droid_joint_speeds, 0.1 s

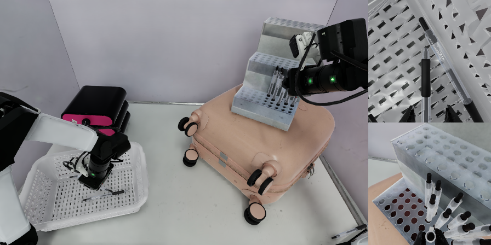R joints 27 77 92 -51 13 8, 352 -267 383, 81 16 -57, 21 -98 1, 9. L joints -32 104 52 -45 -23 -106, 253 323 21, 12 38 -92, 96 -29 1, 30. Camera -176 8 685, 76 1 -65, 3 -100 2

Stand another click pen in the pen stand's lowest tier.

[0.00, 0.00, 0.00, 0.00, -0.01, 0.00, 1.00, -0.02, 0.00, 0.00, -0.01, 0.00, -0.02, 0.67]
